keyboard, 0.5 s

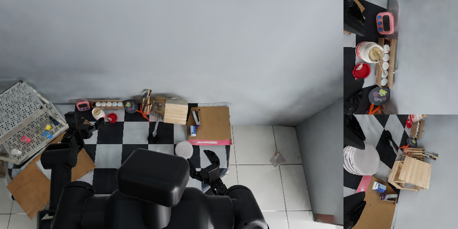R 109 1218 216, -41 45 80, 89 2 45, 82. L -407 1206 401, 13 66 74, 99 -16 -4, 82. Camera 1322, -1 95 33, 100 1 0

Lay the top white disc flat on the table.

R> a15 f19 s3 i2 q4 x1 L> a38 f18 w44 k2 q2 l2
